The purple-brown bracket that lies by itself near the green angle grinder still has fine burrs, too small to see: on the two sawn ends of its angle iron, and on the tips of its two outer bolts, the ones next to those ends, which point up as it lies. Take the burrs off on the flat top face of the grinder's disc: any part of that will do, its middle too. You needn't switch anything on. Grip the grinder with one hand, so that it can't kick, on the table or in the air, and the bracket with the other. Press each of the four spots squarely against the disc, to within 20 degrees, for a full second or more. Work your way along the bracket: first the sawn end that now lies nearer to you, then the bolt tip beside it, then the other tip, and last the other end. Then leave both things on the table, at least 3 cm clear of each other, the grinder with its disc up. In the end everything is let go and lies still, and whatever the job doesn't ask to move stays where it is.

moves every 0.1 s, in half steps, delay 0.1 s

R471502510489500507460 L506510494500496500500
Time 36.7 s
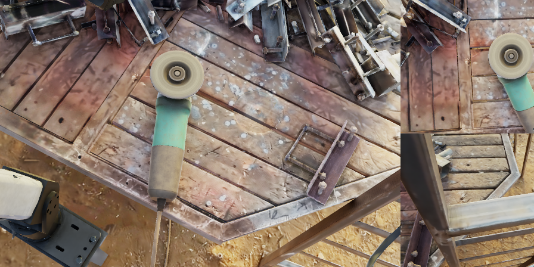C567 R591600274543558569585499448094 L471600342525589539585499447094

R444504520476502516460 L514520488503492499500
R440500518476504516471 L514522488503490499500
R444508504475512515491 L518516485510486499500
R447530487470522515495 L518512490515482498500
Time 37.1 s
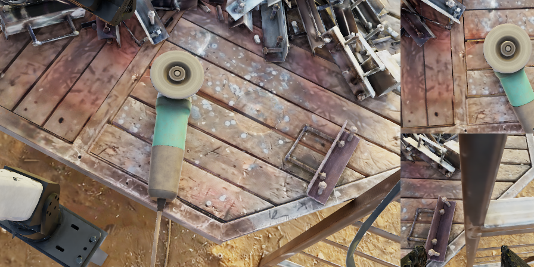C567 R582601279535566567589499454049 L474605339523591535585498448094

R434538486467520515500 L523520486515480498500
R459520483476520509500 L512508496515480495500
R474526494477522503500 L514512499515478495500
R475534506479520497500 L518518497516474493500
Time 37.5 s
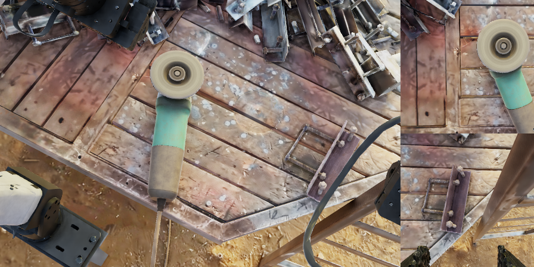C567 R571608280531578554588498453047 L477610335521590538588500452094

R461544523476512493500 L527530486515476495500
R477532514482514494500 L519516492515478495500
R492538516484518492500 L518516497517474494500
R498546522484518492500 L521522496519472492500
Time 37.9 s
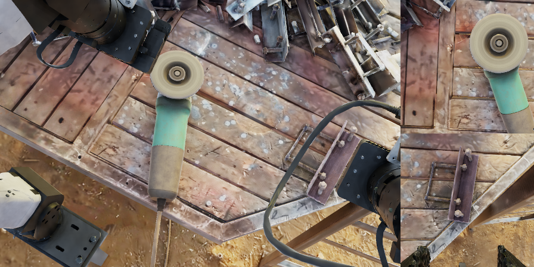C567 R564615285532583545588492453047 L481617331518590541590502457094

R492562537482516491500 L526538488517472494500
R494550529486512492500 L518522497516474493500
R505548535491514492500 L519522500517474491500
R511546544493514491500 L523524497518472490500
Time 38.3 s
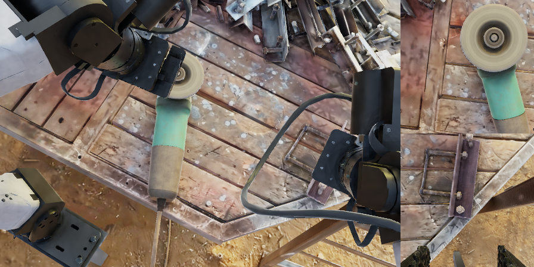C567 R562624289535587534586484452047 L485625327514589544593504464094

R511560556492512490500 L529540487517474491500
R507548546493510491500 L520526493517476491500
R513546545495510492500 L520526498517474491500
R518548548497510493500 L524532498517474491500
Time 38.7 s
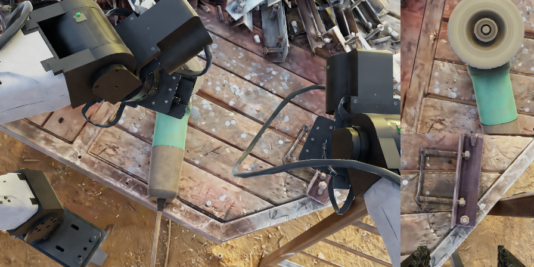C567 R562633296538589527584479450047 L490632323511587548595504470094

R521556554494512494500 L529544490516474493500
R521546547497510493500 L522538494512476496500
R526534541499510495500 L519530500513476494500
R531518537504510493500 L517524503514478492500
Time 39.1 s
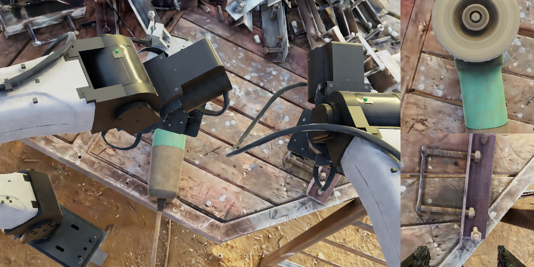C567 R563643302538590520584476451047 L494640319509586551597504477094

R535516535503512495500 L514526499514482497500
R532514533503510495500 L512522500511484497500
R526508530503508495500 L508516502511486497500
R523502528503506495500 L505512503511488497500
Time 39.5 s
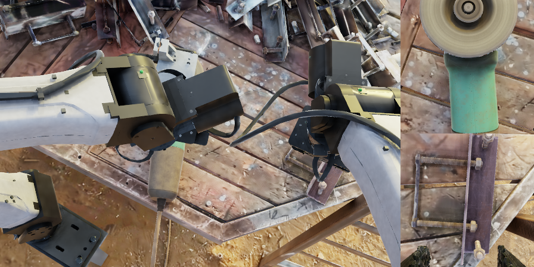C567 R566648305539590518582475448047 L497644317507584553598503483094

R521500527503506495500 L502512504510488499500
R522502525503506495500 L502510504510490499500
R522504522501506494500 L502510504509490501500
R521504520500504496500 L501510503511492502500
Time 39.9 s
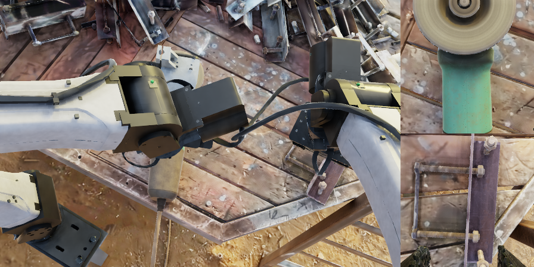C567 R567650308539590517581475447047 L498646317506584555599502486094

R519498518500504496500 L500508504508492502500
R519494516503504495500 L497504505508494502500
R515490514503504495500 L493500508508494502500
R514492511503502495500 L493498508508496502500
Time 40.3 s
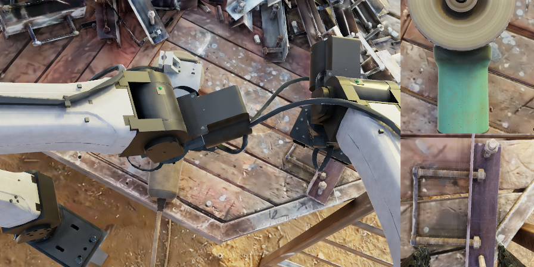C567 R568652309539591517581475447047 L499648316506583555599502488094

R514492508 L493498508508496502500
R514492508 L493498508508496502500
R512492507 L494500506508496502500
R510494506 L495500504505498503500
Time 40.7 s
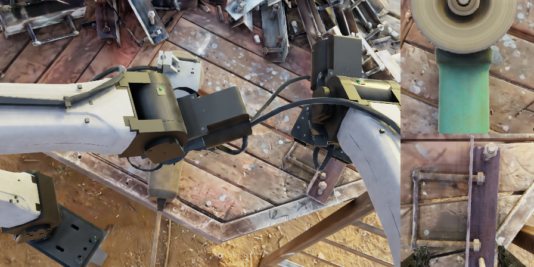C567 R568651309540590517580475446047 L499648317505582557599502489094

R508498502
R504500500
hold
hold
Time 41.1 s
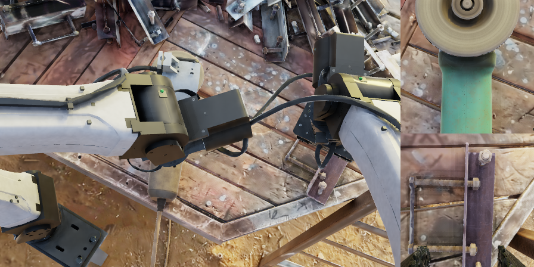C567 R570651310541589517580474445047 L498648317504581558599503490094

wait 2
R511526504 L499530497
R524554510499502502500 L500560496499500497500
R532576512 L501582494
R522568502 L509558496500500493500
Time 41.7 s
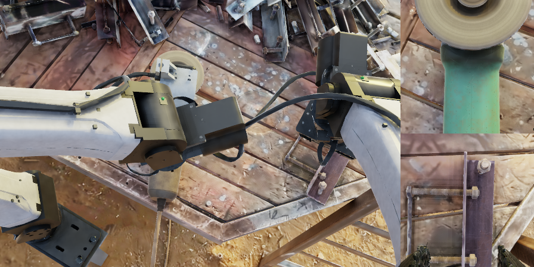C567 R572653312542589518579474444047 L497654316501582558599506490094

R512564496 L521542501503500488500
R505554499502498504500 L524536503502500485500
R505558496 L518542501502500489500
R505558491 L515538502501500491500
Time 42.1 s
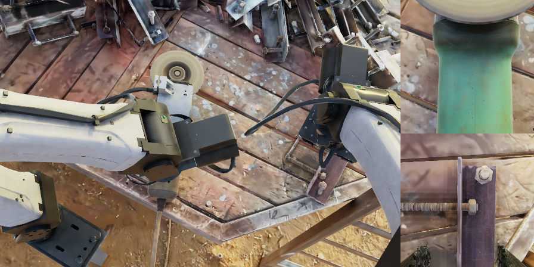C567 R576661313543589517578473444047 L496663316502582558599505490094

R501550491499498506500 L518528501501500491500
R498542492499498506500 L517522503501500491500
R495538492499498506500 L513518501500500493500
R493540489498498508500 L511518502
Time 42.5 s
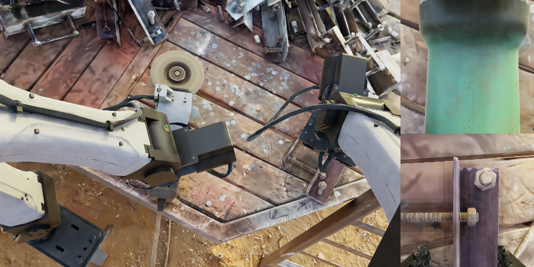C567 R578666313544588518578473443047 L497668316503582558599503490094

R491534488498498508500 L509512501
R490536485496498507500 L507512500
R489536484496498507500 L505514499
R490538482495498509500 L505516499
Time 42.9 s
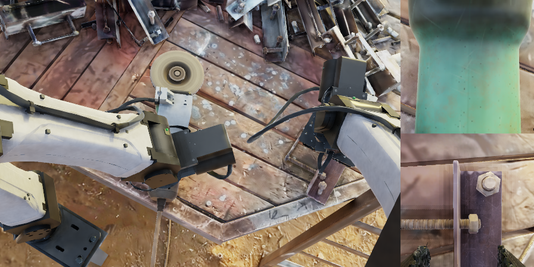C567 R579668314544588518577473443047 L498670316504581558599502490094

R488534481495498509500 L505510499
R489528484496498507500 L507504500
R487524483496498507500 L507500500
R487524483495498509500 L504502500
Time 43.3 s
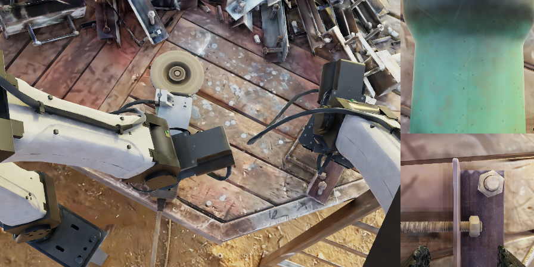C567 R579669314544588518577473443047 L498672316504581558599502490094

R485524482495498509500
R485524482495498509500
R488520486496498507500
R491512492499498506500
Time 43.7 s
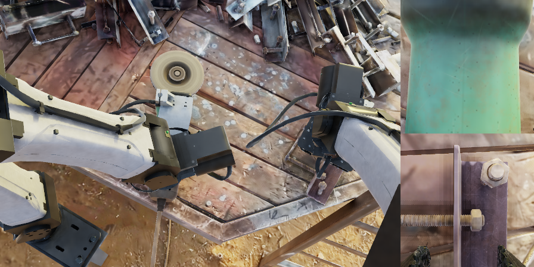C567 R579671312543589517578473443047 L498672316505581558599501490094

R494506499
R497502501
hold
hold
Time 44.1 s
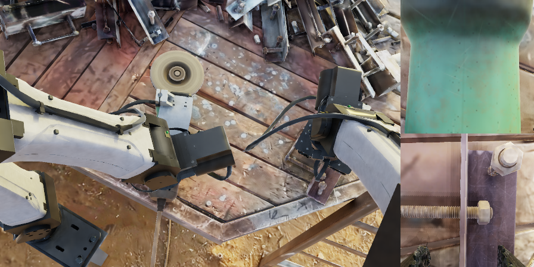C567 R578672312540590517579475444047 L498672316505581558599501490094

hold
R501500498500500500460 L499500497500500500460
R501500498500500500460 L499500497500500500460
R500500500500500500474 L501500498500500500460
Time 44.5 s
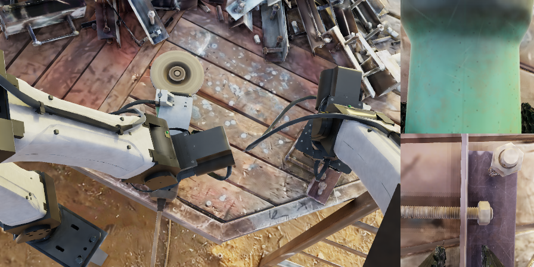C567 R578672312540590517579475444015 L498672316505581558599501490068

R500498500500500500495 L501500498500500500460
L501500498500500500460
L501500498500500500460
hold
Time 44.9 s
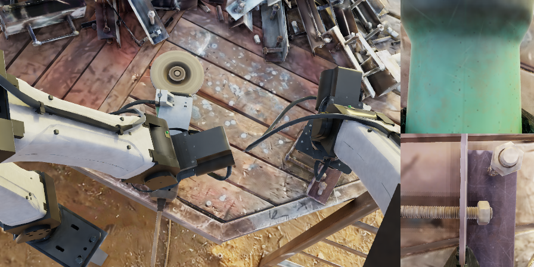C567 R578672312540590517579475444003 L498672316505581558599501490060

R497470521509496501498 L516476516512498491490
R494442541520492502498 L532450533522494483490
R481422551524486510498 L542424546534490474490
R470402561527480516498 L555400561544488466490
R457378572533474522498 L558380555535494460490
R452358576537472524498 L560362548528498454490
R468368562533478515498 L563364547528500454490
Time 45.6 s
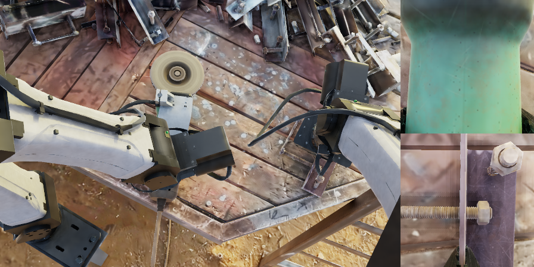C567 R573669316529593523585486450003 L499672316506582557599500489060

R481390547528486507498 L556370550532496458490
R475388546526484511498 L555362544525502459490
R480400537523488509498 L551370544523500462490
R486400538525490505498 L553370548528498461490
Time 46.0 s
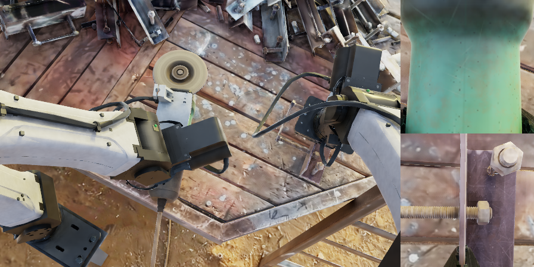C567 R569662320519594530590496456003 L499668314513584552599493486060

R496408535526494499498 L559374554534496462490
R499416530523498497498 L564378557535494460490
R503416530524498495498 L566378558535494460490
R503414530525498497498 L565378560538492460490
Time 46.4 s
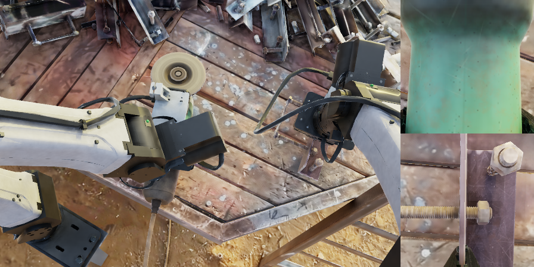C567 R567661321516594531591498459003 L498667313514586549599493484060

R502420532524498495498 L563380559537490462490
R485408540526490506498 L562368544523500458490
R467416543521482515498 L553374529510506460490
R454424542517476522498 L537390508497516463490
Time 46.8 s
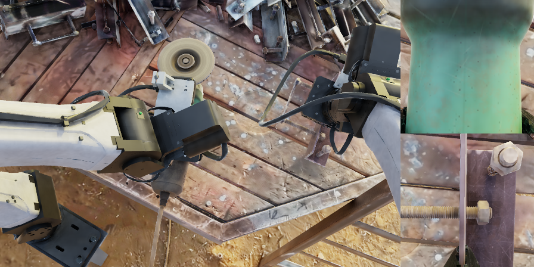C567 R567649326516590542592502461003 L503658316524581553597483483060

R454444531512476523498 L526426492489518475490
R449450528511474525498 L522450471481526482490
R446450528510472527498 L525456459474530482490
R450454529511474525498 L533450461477530477490
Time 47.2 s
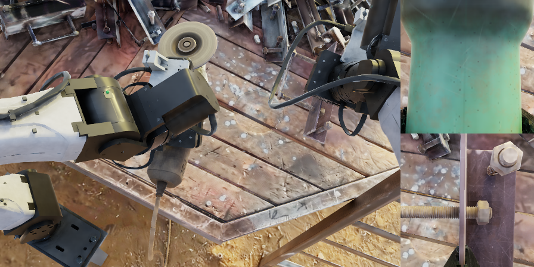C567 R561637331502587550595514471003 L502650315532583546595475479060

R448450536512472526498 L541434462476532470490
R444456539512470531498 L547426460475534464490
R447470534509472528498 L552428464478532463490
R443474541508468530498 L550432455474534461490
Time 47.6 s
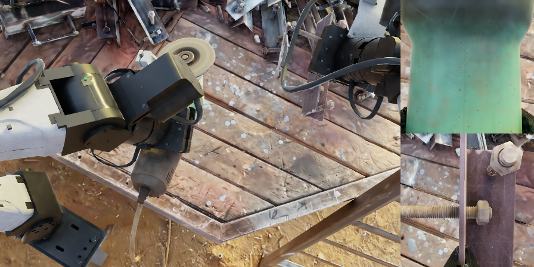C567 R555624336487581557595526484003 L499648310537588531592470475060

R439482543506466534498 L547436444470538461490
R447496538503470530498 L548440447473536463490
R441490540504466533498 L549434438468540460490
R435482538506462536498 L551430430463544457490
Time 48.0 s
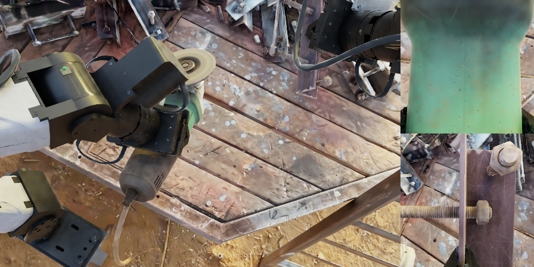C567 R549615340472575560593536498003 L498646305542589517589464471060

R445490537505468531498 L555430440467538457490
R438490533506466534498 L554426432465542453490
R432490532506462536498 L555424423460546450490
R421488534506458541498 L555416416451550445490
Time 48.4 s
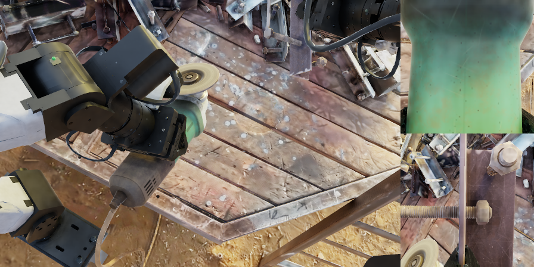C567 R543608344457568559588545512003 L497644301547588503584456468060

R412488534507454544498 L558410411449552441490
R406498521504454544498 L565402411447554433490
R408506510500454542498 L568398413446554430490
R419516503498462534498 L565406422452546436490
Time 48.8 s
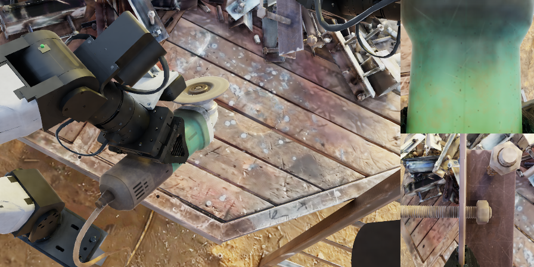C567 R536603349440558556579556527003 L498640296556582486574443464060

R423520500499464532498 L563404430452542436490
R431522498499468530498 L558402434454540437490
R436526499499470530498 L558400439452538436490
R442532500498474527498 L555398440454536437490
